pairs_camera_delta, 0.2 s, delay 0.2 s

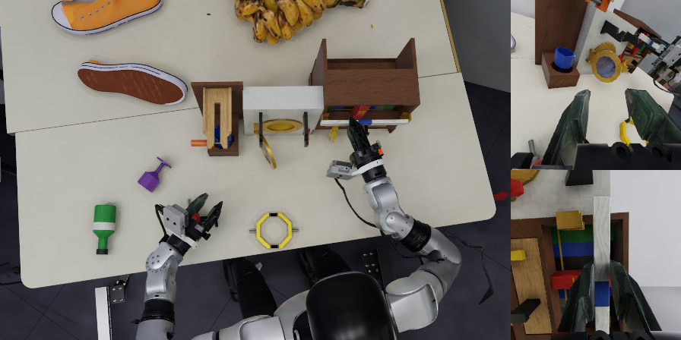R 209 -101 960, -36 -92 18, 4 -21 -98, 15. L -95 67 982, 58 -76 31, 77 39 -50, 41. Camera 1106, 0 -20 -98

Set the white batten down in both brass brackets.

R: position x=+12 y=-4 z=+7 rotation rx=+0.0 ry=+0.7 rz=+0.4 grip=-15 | L: position x=+0 y=+0 z=+0 rotation rx=+0.0 ry=+0.1 rz=+0.0 grip=+1
